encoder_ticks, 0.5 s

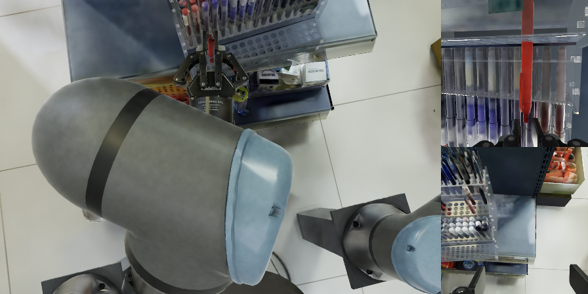R joints -72 -54 -112 -76 81 15, 381 -359 948, 47 0 -88, 3 -100 2, 88. L joints -127 -138 -132 89 115 -181, 436 -53 694, 98 -22 -1, 22 98 -1, 16. Camera 157 -3 1292, 14 -4 -99, -23 -97 0
1234,1429,768,1179,2974,2214,88,598,477,551,3063,3352,-8,16

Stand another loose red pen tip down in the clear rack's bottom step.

1234,1429,768,1179,2974,2214,88,587,507,381,3099,3315,31,12
